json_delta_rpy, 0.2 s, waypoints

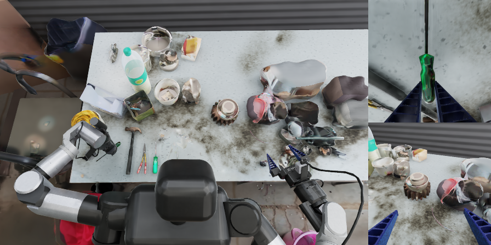R 242 -427 258, 90 34 -27, 36 -93 2, 103. L 307 362 56, 0 0 -100, 76 65 0, 21. Camera 52 -25 1171, 33 1 -94, 0 -100 -1

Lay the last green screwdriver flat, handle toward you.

{"left": {"position": {"x": -0.2, "y": -0.2, "z": 0.2}, "rotation": {"roll": 0.0, "pitch": -0.1, "yaw": -0.1}, "grip": 0.00}}
